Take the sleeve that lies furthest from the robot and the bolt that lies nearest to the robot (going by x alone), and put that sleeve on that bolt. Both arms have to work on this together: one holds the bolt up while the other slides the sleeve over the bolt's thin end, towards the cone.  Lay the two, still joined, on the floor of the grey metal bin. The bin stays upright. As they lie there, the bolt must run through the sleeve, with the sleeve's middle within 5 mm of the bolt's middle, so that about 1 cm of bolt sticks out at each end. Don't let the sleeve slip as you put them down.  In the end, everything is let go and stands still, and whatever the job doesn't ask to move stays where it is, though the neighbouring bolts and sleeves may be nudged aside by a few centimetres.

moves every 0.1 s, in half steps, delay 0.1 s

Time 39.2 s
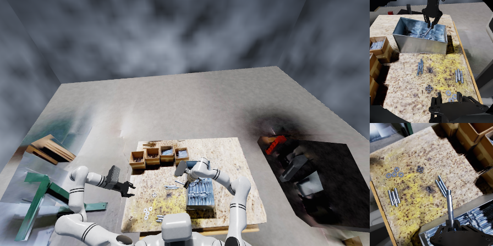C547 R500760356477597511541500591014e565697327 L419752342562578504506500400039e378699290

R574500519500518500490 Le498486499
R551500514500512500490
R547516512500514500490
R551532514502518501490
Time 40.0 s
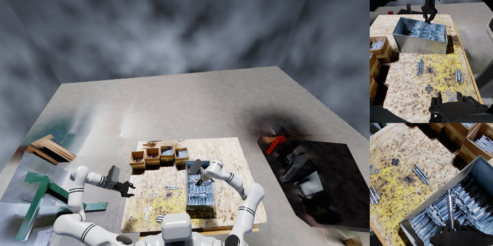C547 R520767361480597516560500580014e580702320 L419752342562578504506500400039e377697289

R507576499500514500490
R500550500499508502490
R498550499499506502490
R497560503502508501490
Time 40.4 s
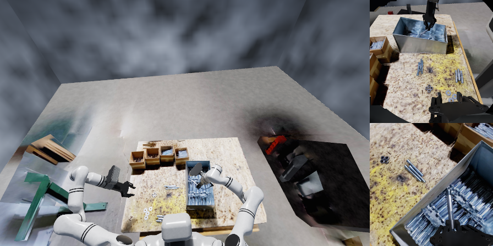C547 R522779362481597517566500575014e581709317 L419752342562578504506500400039e377697289

R500566496498508499490e491550486
R494546498e490540487
R494538498
R496534500
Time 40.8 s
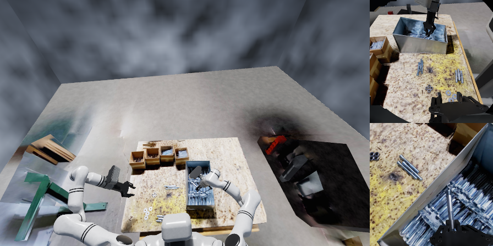C547 R522789361482597518569500572014e580716315 L419752342562578504506500400039e377697289

R498532499
R498526499
R497520501502502501490 Le498488499
R497518501 Le498488499
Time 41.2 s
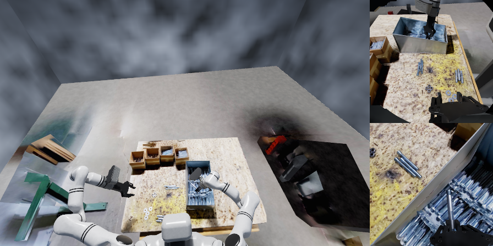C547 R522795361482597518569500572014e579720314 L419752342562578504506500400039e377697289

R498516499 L497498503
R498516499
R497516501
R497512501
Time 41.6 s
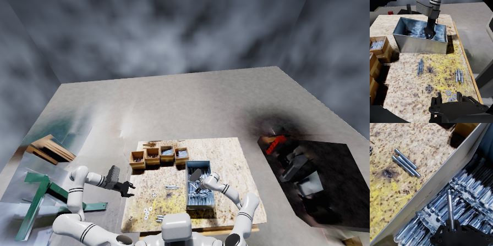C547 R522798361482597518570500572014e579721313 L419752342562578504506500400039e377696289

R497504501
hold
hold
hold
R497502501500500500526
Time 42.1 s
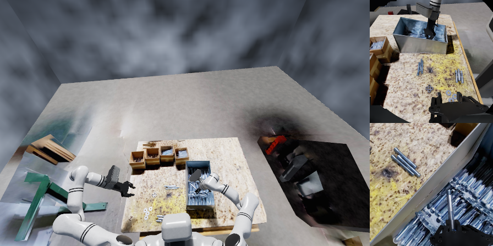C547 R522799361482597518570500572014e579722313 L419752342562578504506500400039e377696289

R497502501500500500526
R499500502500500500522
R500500500500500500505
hold
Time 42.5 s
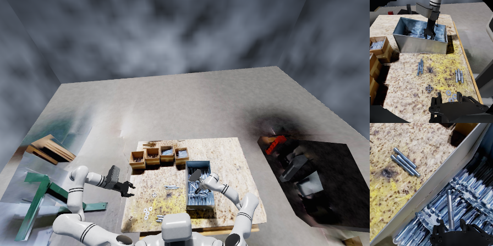C547 R522799361482597518570500571038e579722313 L419752342562578504506500400039e377696289

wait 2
R500478500
R501456498
R509424495
R515404489
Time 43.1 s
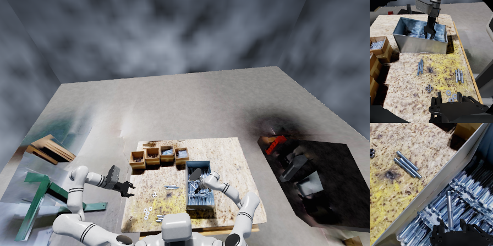C547 R522793361481597518570500571039e580719314 L419752342562578504506500400039e377696289

R522394489
R522394487
R522394487
R520394488
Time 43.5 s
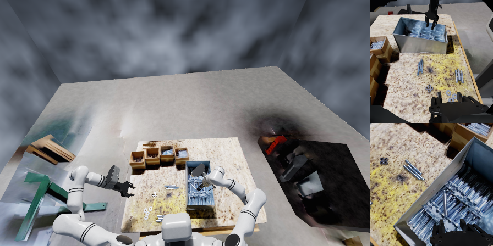C547 R525772357481597518570501571039e584709316 L419752342562578504506500400039e377696289

R513436494
R506480500
hold
hold
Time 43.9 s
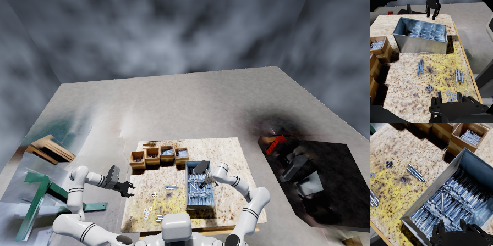C547 R527762357481596518570500572039e585702317 L419752342562578504506500400039e377696289

hold
hold
hold
hold
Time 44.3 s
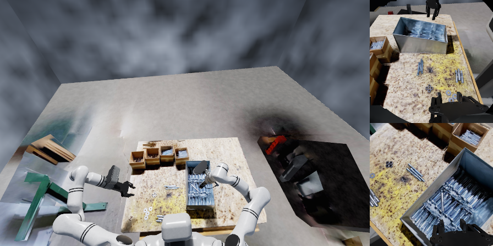C547 R527762356481597518570500572039e585702317 L419752342562578504506500400039e377696289

hold
hold
hold
hold
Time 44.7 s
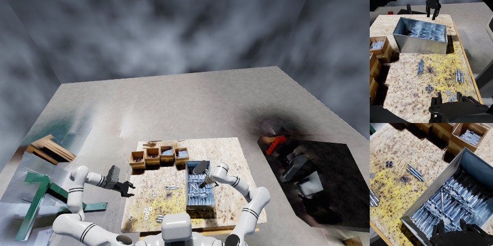C547 R527762356482597518570500572039e585702317 L419752342562578504506500400039e377696289

hold
hold
hold
hold
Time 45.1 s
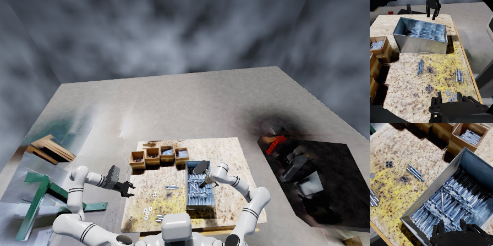C547 R527762356482597518570500571039e585702317 L419752342562578504506500400039e377696289

done
